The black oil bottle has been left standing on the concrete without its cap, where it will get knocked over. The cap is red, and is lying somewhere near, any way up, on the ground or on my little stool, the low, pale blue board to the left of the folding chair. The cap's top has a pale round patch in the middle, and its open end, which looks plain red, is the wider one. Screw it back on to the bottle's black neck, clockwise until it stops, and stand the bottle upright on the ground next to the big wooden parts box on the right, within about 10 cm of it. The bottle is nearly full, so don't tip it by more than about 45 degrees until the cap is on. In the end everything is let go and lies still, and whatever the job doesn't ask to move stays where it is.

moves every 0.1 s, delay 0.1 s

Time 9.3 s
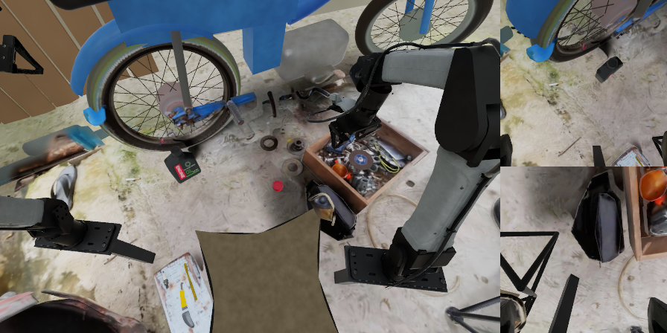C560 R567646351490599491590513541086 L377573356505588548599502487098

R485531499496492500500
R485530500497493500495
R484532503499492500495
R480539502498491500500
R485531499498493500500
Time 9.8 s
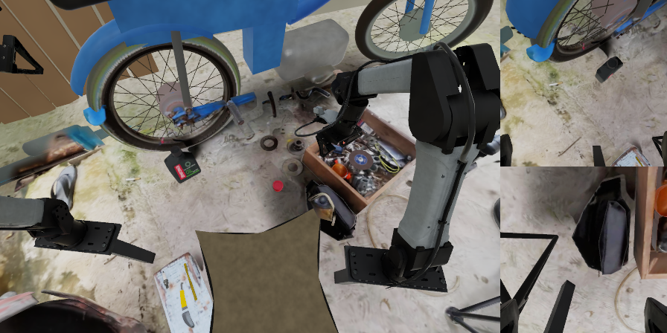C560 R560660352491599487585515550082 L377573356505588548599502487098

R485529501499493500500
R484531504500492501500
R481539503500491500500
R485530503500493500500
R484527507502493501500
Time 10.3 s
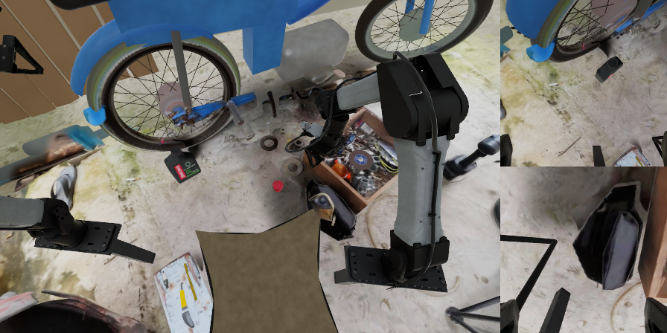C560 R554675351492598484580516558082 L377573356505588548599502487098

R483529512504493502500
R479536511503492502500
R483528507502493501500
R482527509503493501500
R480529514505493502500
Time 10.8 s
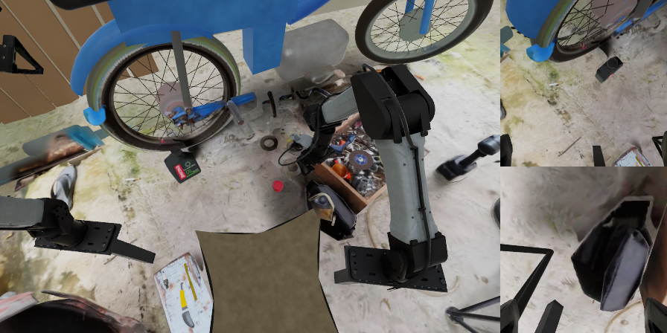C560 R549688351493599485575515565082 L377573356505588548599502487098

R478536514506492502500
R484528507503493501500
R484528507504493502500
R481530513506493503500
R478536514507492503500
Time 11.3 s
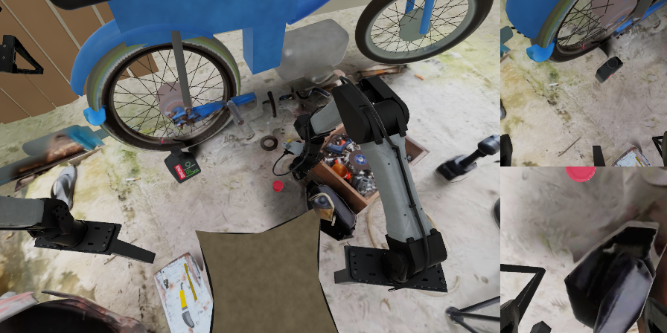C560 R543701354492599490569513572082 L377573356505588548599502487098

R482529507504494502500
R482529507505494502500
R480530512507493503500
R477536513508492503500
R483528507505494502500
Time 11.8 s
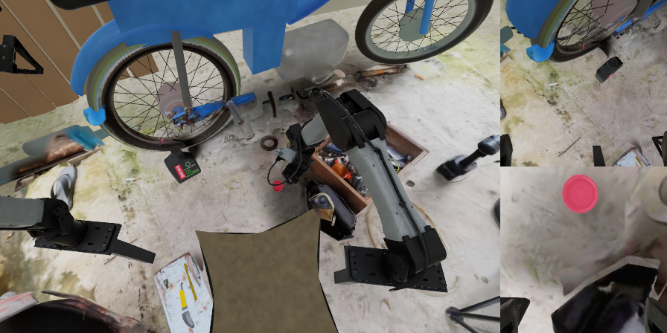C560 R536715357489599497562509578082 L377573356505588548599502487098

R483530507505494502500
R482530512507495503500
R481532512508494503500
R485527506505495502500
R487522505504496502500
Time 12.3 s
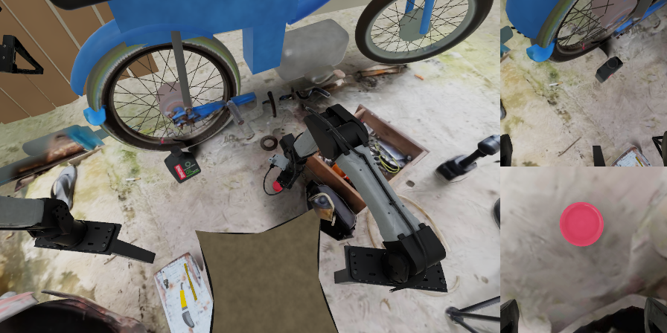C560 R531728359487599504556505582082 L377573356505588548599502487098

R488518508504497502500
R489516509504497502500
R489514507504497502500
R490512506503498501500
R491510505503498501500
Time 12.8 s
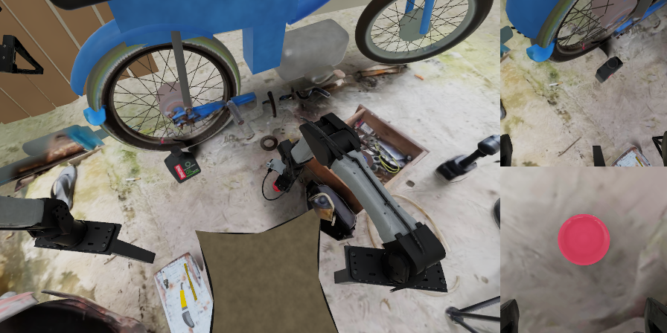C560 R529735360485599507554503584081 L377573356505588548599502487098

R492509506502498501500
R493510505
R493510505
R494508503
R495506502
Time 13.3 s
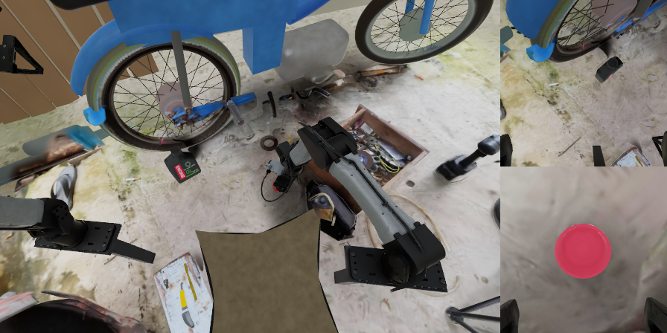C560 R527738361484598508553502585081 L377573356505588548599502487098

R495503503
R495502503
R495502503
R495502502
R495502502
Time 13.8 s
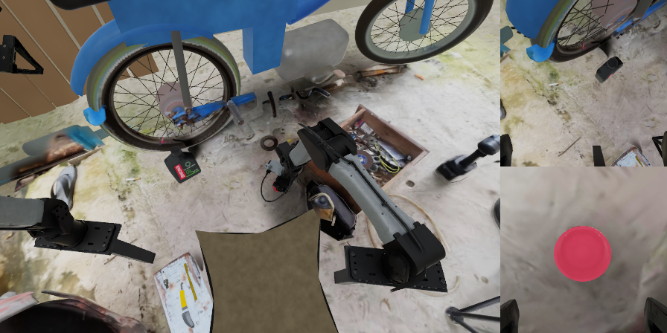C560 R527739361484598508553501585081 L377573356505588548599502487098

R496502501
R497502501
R498502501
R498502500
R498502500
R498502500
R498502500
R498502500
R498502500
R498502500
R498502500
R498502500
R498502500
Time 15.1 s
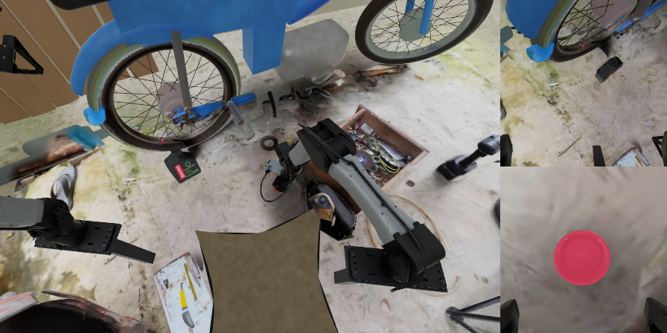C560 R526739361484598509553501585081 L377573356505588548599502487098

R498502500
R498501500
R498501500
R498501500
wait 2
R497505501
R496510502
R495518503500500500495
